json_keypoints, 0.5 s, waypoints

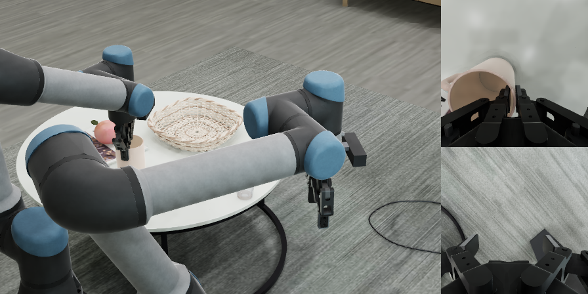R 332 -255 255, 2 -2 -100, -68 -73 0, 85. L 401 411 108, 0 0 -100, -86 -50 0, 7. Camera -728 -910 1120, 65 57 -50, 66 -76 0
{"right": {"points": [330.4, -253.0, 374.9, 368.2, -217.1, 254.7, 296.4, -293.7, 255.1]}, "left": {"points": [400.2, 410.5, 228.4, 389.0, 403.9, 108.3, 412.5, 417.5, 108.5]}}

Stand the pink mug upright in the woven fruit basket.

{"right": {"points": [330.4, -253.0, 374.8, 368.1, -217.1, 254.6, 296.4, -293.7, 255.1]}, "left": {"points": [419.7, 414.0, 266.4, 411.5, 408.9, 146.4, 428.8, 419.0, 146.5]}}
